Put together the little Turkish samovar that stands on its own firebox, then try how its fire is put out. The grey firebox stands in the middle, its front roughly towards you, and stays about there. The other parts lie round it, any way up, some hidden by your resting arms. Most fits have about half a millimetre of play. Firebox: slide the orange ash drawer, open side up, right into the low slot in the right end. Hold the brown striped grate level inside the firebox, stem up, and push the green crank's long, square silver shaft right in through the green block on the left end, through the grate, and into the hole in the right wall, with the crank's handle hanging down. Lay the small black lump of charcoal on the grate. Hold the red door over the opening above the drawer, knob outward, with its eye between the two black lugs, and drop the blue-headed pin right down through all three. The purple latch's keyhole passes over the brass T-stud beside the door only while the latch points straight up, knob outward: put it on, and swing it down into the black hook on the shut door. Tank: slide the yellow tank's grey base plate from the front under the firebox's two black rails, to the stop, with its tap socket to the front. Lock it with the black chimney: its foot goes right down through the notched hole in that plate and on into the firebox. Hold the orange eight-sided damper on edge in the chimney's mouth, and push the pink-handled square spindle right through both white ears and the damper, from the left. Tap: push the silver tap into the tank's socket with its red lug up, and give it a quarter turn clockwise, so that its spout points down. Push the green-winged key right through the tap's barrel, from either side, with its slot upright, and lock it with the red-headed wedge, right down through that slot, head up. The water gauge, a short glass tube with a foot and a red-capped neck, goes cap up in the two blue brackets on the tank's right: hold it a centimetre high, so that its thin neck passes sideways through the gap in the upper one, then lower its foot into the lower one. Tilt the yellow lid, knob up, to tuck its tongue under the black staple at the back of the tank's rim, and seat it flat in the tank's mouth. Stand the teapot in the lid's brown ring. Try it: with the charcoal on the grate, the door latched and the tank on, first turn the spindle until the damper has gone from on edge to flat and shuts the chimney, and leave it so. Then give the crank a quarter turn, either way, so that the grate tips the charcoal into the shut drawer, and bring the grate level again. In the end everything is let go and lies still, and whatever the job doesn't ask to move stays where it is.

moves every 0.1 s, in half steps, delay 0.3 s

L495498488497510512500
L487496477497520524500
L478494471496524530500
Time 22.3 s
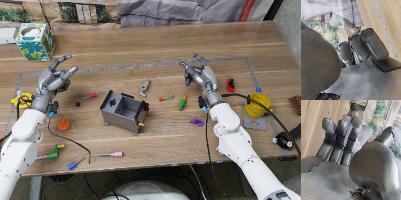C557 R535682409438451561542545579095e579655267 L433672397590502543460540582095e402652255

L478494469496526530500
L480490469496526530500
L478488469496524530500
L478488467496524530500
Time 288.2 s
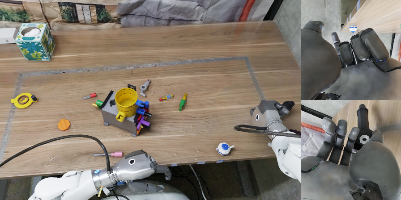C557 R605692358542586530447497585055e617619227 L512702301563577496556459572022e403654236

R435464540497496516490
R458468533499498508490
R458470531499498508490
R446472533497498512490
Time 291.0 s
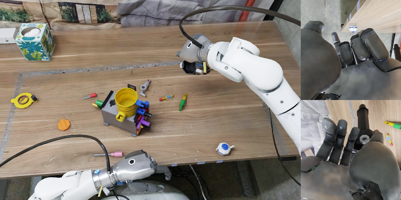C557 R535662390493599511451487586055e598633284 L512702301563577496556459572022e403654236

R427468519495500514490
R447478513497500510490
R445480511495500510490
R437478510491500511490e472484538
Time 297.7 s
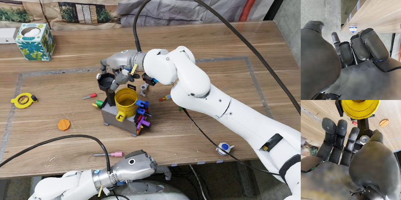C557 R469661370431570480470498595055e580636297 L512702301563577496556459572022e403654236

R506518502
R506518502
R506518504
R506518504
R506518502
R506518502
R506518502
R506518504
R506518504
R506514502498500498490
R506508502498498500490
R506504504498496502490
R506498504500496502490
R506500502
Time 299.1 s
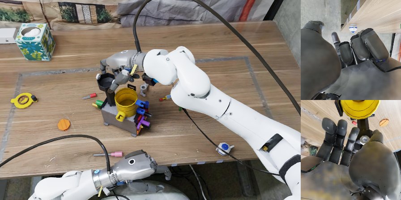C557 R469661370431570479469498595055e580636297 L512702301563577496556459572022e403654236

R504502500
R504506500
R502510500498500500490
R502514500
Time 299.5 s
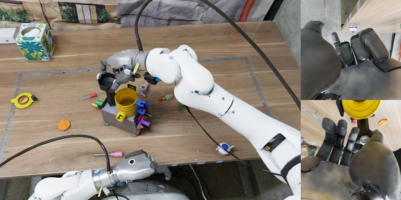C557 R470661370431569478468498595055e581636297 L512702301563577496556459572022e403654236

R502518500
R502514500
R502508498
R500506498
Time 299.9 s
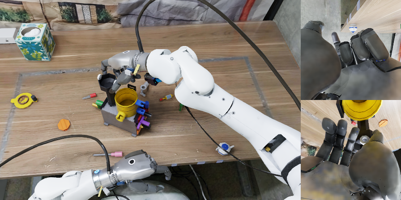C557 R470662371431569478468498595055e581636297 L512702301563577496556459572022e403654236

R500504498
R500504498
R500504498
R500504500
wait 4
R502502500500500500525
R502502500500500500525
R500502498500500500518
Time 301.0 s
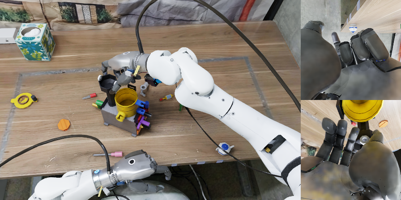C557 R470663371431569478468498595055e582636296 L512702301563577496556459572022e403654236

hold
hold
hold
hold
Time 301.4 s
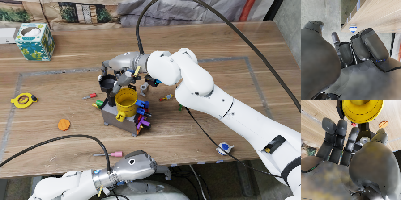C557 R470664370431569477468499595073e582636296 L512702301563577496556459572022e403654236

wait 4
R510486505 L475498516500500500537
R518474507 L450496533500500500537
R521464509 L433498548502500502518
R527466512502498498500 L433496548501498508500
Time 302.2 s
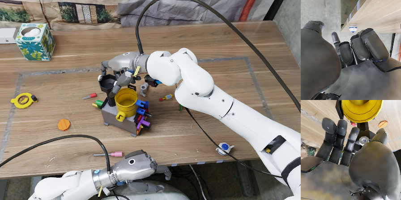C557 R470664370431569477468499595073e582636296 L511702301563577495556459572031e402653236

R533472512502498496500 L433496546499496514500
R539476514502500496500 L433494542499496516500
R553486515504500492500 L437490542501496516500
R567498516507500488500 L439490542501496516500
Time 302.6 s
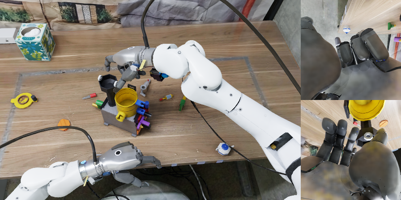C557 R476658372432569477467499594073e585633296 L498702310560580495557462573057e397650241

R575506517507500488500 L439490542501496516500
R552506509504498492500 L458492529501498510500
R552508507505498490500 L460492530499498510500
R562508506505498488500 L450492533499496512500
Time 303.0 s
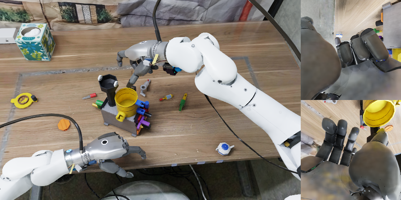C557 R487657375436574480467497594073e591630295 L486700317551586496558469575057e391644243

R576508509505500486500 L437492542501494516500
R552506505503500490500 L458492529499496510500
R552506501503498490500 L460492530499496508500
R562508498505496486500 L450494533499496512500
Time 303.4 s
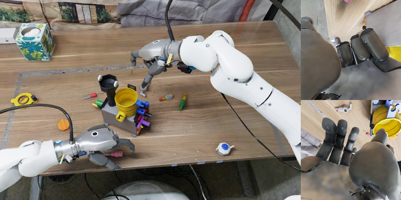C557 R499658377442579482466496594073e598626292 L476699323544590496559475577057e387640245

R578508503505498482500 L437492542501494514500
R552504501503498488500 L458492531501494510500
R552504499503498488500 L456494529499494510500
R562508496503496486500 L450494533499494510500
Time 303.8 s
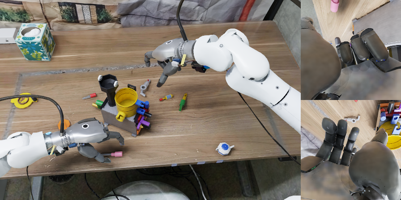C557 R511660377450585483464497593073e603622289 L467698329537593497558480579057e384636247

R576510497505496482500 L437492542501494512500
R552506499503498488500 L458492529499496510500
R552506495503496488500 L456492529499494510500
R563508492503494484500 L448494535499492510500
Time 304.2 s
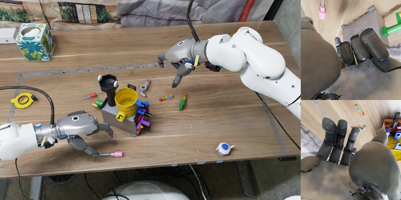C557 R523661377458589485462498592073e609617285 L457697335531595497556484581057e381633249

R579512493503496480500 L437492542501492512500
R550508495503498486500 L458494531501494510500
R551508491501496486500 L458494529499494510500
R559510488501494482500 L450494533499492510500
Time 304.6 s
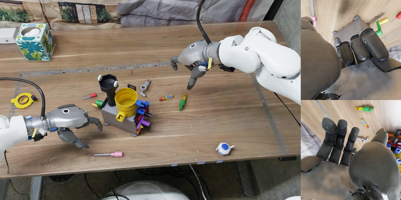C557 R535662376468594486459500591073e613612281 L448697341524597498554489584057e380630251

R575514489501494478500e516486475 L437492542501490512500
R551510491501496486500e507500480 L456494529499492508500
R551512489501496486500 L458496529499492510500
R563516488501494482500 L448500535499490512500
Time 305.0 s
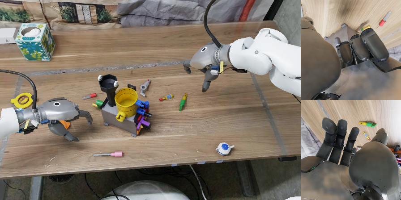C557 R546664374480597486455504589073e616608277 L438696347517599498550493586057e378627253

R575520485501494478500 L437498542501486514500
R551514489499496484500e505502482 L456498527501490510500
R522506493498498494500e497522492 L456502527499490510500
L450508533499488512500
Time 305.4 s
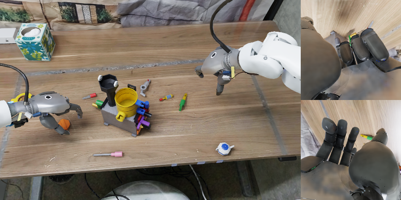C557 R557667372492599487453508588073e618606273 L429696353509600499544497590057e378625255

L448508535501488512500
L466504524501492508500
Re492530499 L481516515
Re490536499 L491524509
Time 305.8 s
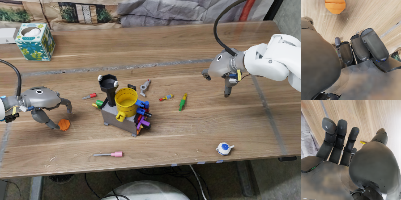C557 R560667371495599487452509587073e618607272 L420697358502600499539500592057e377624256

R494500500 L496526506
L498520504
L498516504
L498514504
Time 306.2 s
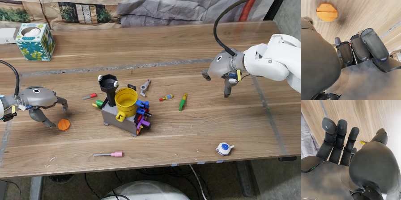C557 R560668371495599486452510587073e617611272 L416701360500600499536501593057e378625258

Re492526499 L498514504
Re490526499 L500514504
L500512504
L500506504
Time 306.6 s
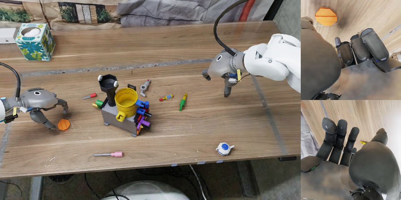C557 R560667371495599486452510587073e617612272 L415704361500600499536501593057e379627259

hold
hold
hold
hold
